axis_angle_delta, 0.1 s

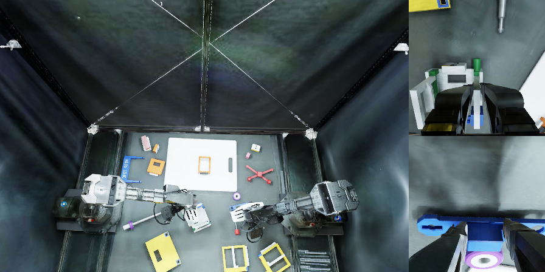R 23 -196 24, 24 7 -97, -31 95 -1, 26. L 4 53 66, -2 6 -100, 92 40 1, 9. Camera -177 10 1254, 42 -2 -91, 2 -100 3

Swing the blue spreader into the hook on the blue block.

right position: -0.6 0.4 2.0; rotation: 0.81 0.35 0.48 1.7; gripper: 0.0
left position: 0.1 0.3 -0.1; rotation: 0.83 0.01 0.55 0.6; gripper: 0.0
